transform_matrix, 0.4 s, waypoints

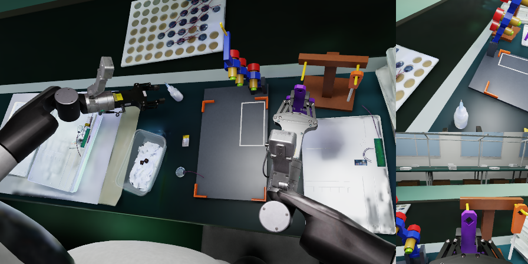R 418 -182 177, 99 -16 3, -16 -99 0, 22. L 496 236 76, 39 -68 -62, -87 -49 0, 46. Camera 145 -199 773, 29 36 -89, 11 -93 -34
right matrix: -0.032 -0.164 0.986 0.418 0.009 -0.986 -0.164 -0.182 0.999 0.004 0.033 0.177; gripper: 0.022
left matrix: 0.309 -0.869 0.387 0.496 -0.537 -0.495 -0.683 0.236 0.785 0.004 -0.619 0.076; gripper: 0.046

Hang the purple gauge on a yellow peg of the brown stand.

right matrix: -0.037 -0.167 0.985 0.425 0.005 -0.986 -0.167 -0.183 0.999 -0.001 0.037 0.177; gripper: 0.000
left matrix: 0.309 -0.869 0.386 0.496 -0.538 -0.495 -0.683 0.236 0.784 0.003 -0.620 0.076
